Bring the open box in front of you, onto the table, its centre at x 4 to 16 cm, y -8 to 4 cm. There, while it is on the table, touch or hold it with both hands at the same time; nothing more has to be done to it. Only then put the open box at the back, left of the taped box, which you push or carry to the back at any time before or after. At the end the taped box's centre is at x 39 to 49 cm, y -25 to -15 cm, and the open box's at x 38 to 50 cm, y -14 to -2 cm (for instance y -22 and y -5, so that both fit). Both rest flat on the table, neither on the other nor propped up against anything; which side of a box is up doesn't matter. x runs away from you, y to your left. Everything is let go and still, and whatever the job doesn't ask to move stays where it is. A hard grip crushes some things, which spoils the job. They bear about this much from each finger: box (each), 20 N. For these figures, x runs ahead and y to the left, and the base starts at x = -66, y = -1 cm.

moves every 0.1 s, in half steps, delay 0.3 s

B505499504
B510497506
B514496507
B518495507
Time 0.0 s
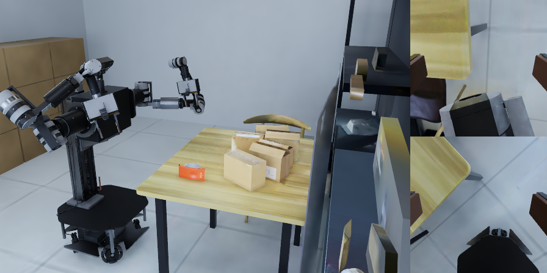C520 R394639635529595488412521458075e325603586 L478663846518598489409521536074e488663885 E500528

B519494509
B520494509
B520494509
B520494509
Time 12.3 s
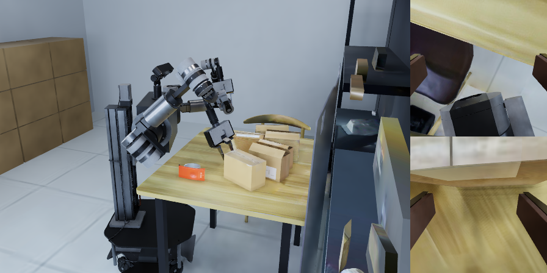C520 R531684675539592489425525439056e496578608 L535664844521598495402521504074e532663885 E481545

R520500479500498500500
R520500479
R513500484
R515500483
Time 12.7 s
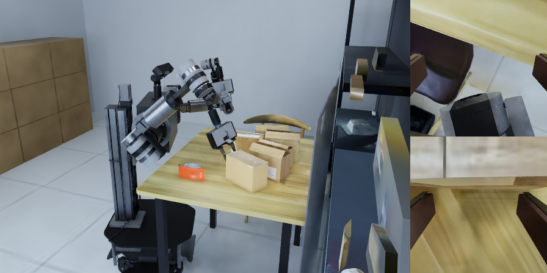C520 R535685671539592490425525438056e496579604 L535664844521598495402521504074e532663885 E481545

R518500482
R520500481e495500487
R520500481e495500489
R520498479
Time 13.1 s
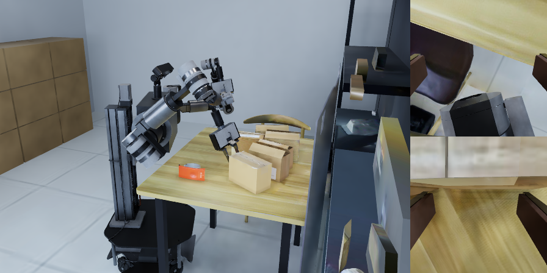C520 R538685667539592490426525438056e496580600 L535664844521598495402521504074e532663885 E481545

R516500485
R516500487
R519500484
R520500481
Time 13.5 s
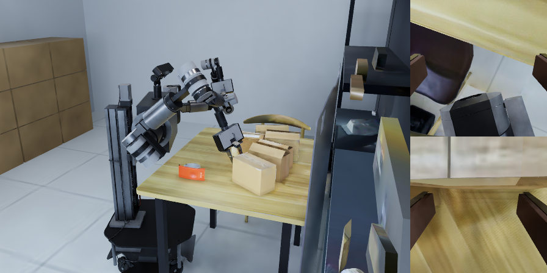C520 R542685664539592490425525438056e496580597 L535664844521598495402521504074e532663885 E481545

R522500480500502500500
R521500483
R516500487
R504490498
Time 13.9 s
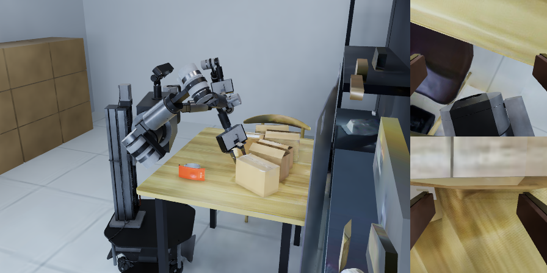C520 R547685660539592490425525438056e496582594 L535664844521598495402521504074e532663885 E481545

R491482510
R489478515
R493484509
R497482503
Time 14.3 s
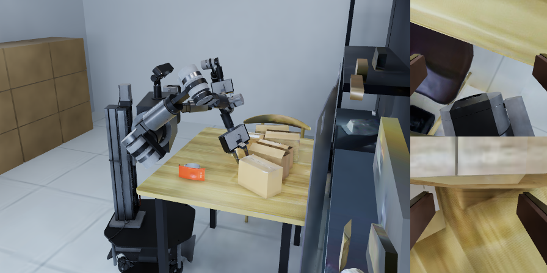C520 R548683659539592489425524439056e496582593 L535664844521598495402521504074e532663885 E481545

R501476502
R501472502
R500470500
R500472500
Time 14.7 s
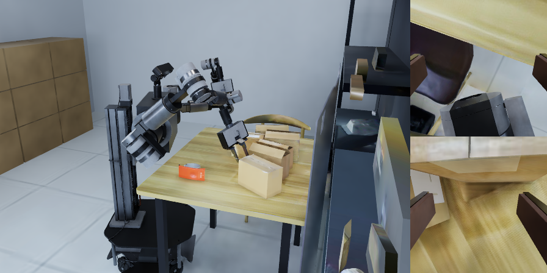C520 R547679660539592489425524439056e494580594 L535664844521598495402521504074e532663885 E481545

R500472500
R500476500
R501476502
R503474501
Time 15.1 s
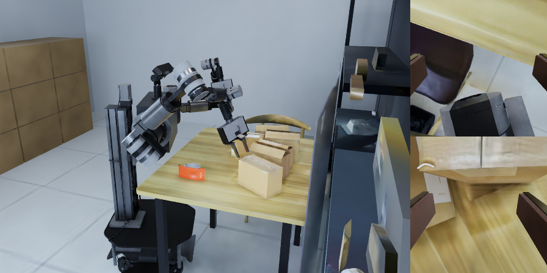C520 R546673660539592489425524439056e492579593 L535664844521598495402521504074e532663885 E481545

R502472499
R500472500
R500472500
R500472500
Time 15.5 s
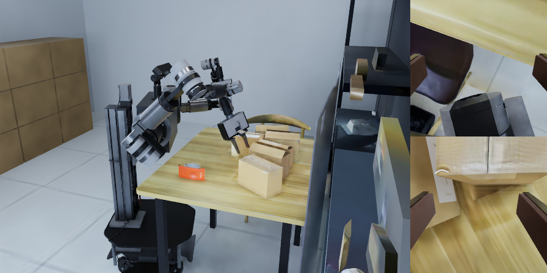C520 R547668660539592489425524439056e490577593 L535664844521598495402521504074e532663885 E481545

R501476502
R501488502
hold
hold
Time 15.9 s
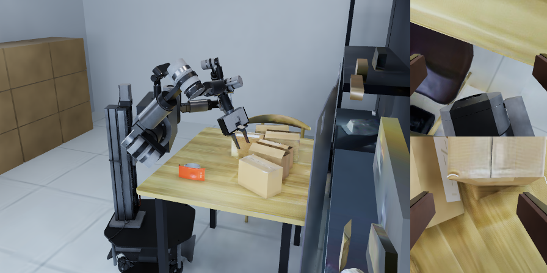C520 R547662660539592489425524439056e488576592 L535664844521598495402521504074e532663885 E481545

hold
R506496504e503502503
R521484515502496499500e513508506
R544472529504490498500e526518505
R563462539506486498500e537530506
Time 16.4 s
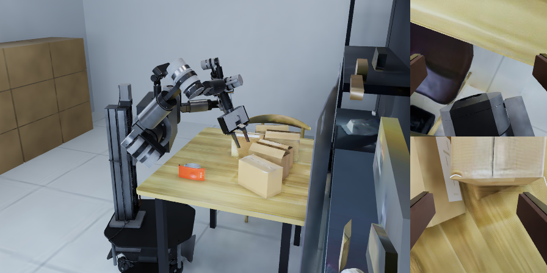C520 R547661661539592489425525439056e489576592 L535664844521598495402521504074e532663885 E481545

R577454542510484498500e546538507
R587450538510482498500e551546508
R596452530511482500500e557554512
R600460518514486503500e557560513
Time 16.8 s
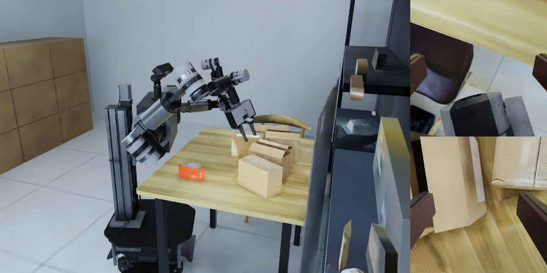C520 R560652668541591498432529432056e496582594 L535664844521598495402521504074e532663885 E481545

R601470500513488506500e555566514
R597490484512488508500e554570515
R591510469515490511500e549572515
R580528459515492516500e544572512
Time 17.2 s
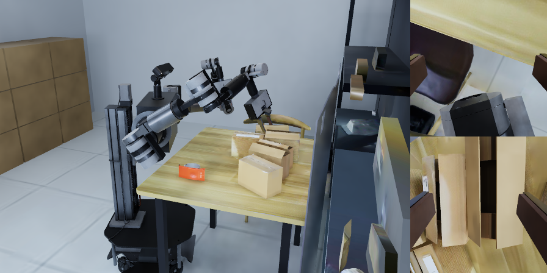C520 R582642672539591510441534427056e507595597 L535664844521598495402521504074e532663885 E481545

R565544454513494516500e539568517
R551558456513494516500e531562511
R538562456511494517500e526554511
R524558464510496515500e520544511
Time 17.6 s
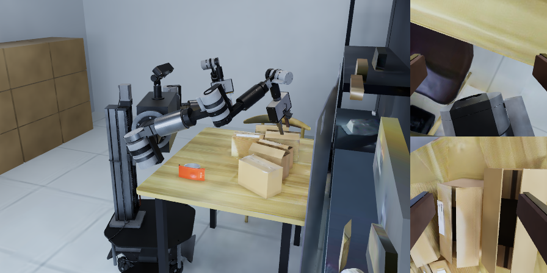C520 R600647663529593522442535426056e517609600 L535664844521598495402521504074e532663885 E481545

R514546475509496511500e513534506
R507528484503498507500e509520505
R502512495e503506501
hold
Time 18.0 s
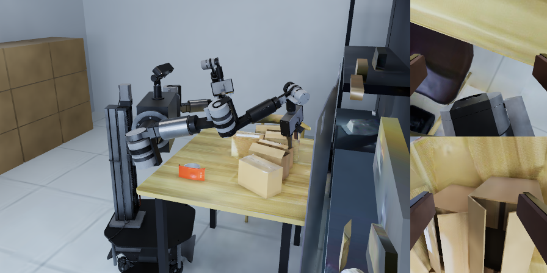C520 R606659655517594531442535427056e521619602 L535664844521598495402521504074e532663885 E481545

hold
hold
hold
R501510502 L495500489498498501481
